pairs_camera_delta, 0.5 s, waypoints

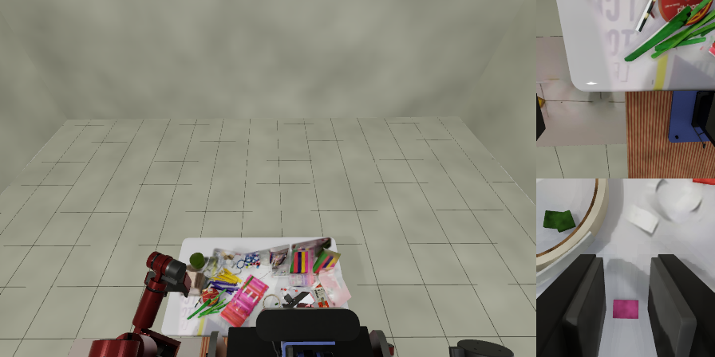R 91 592 1295, -30 32 90, 79 -44 43, 20. L -375 465 1124, 2 69 72, 100 1 -3, 78. Camera 1360, -1 -70 -71

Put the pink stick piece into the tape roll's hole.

R: position x=+1 y=+1 z=+1 rotation rx=+0.0 ry=+0.0 rz=+0.1 grip=+1
